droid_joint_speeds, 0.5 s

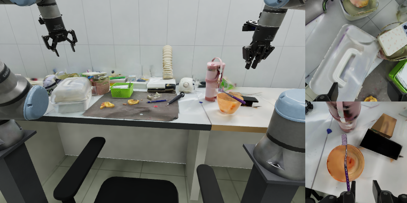R joints -62 -52 -130 -75 86 11, 325 -498 244, 24 4 -97, 28 -96 3, 31. L joints -84 -59 -123 -71 89 -43, 360 397 284, 29 1 -96, 72 -66 21, 77. Camera -430 -129 377, 91 9 -40, 10 -99 0

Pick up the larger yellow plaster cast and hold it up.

[0.11, -0.07, -0.19, 0.14, 0.07, -0.06, 0.66, -0.46, -0.42, -0.06, 0.26, 0.06, -1.30, 0.11]
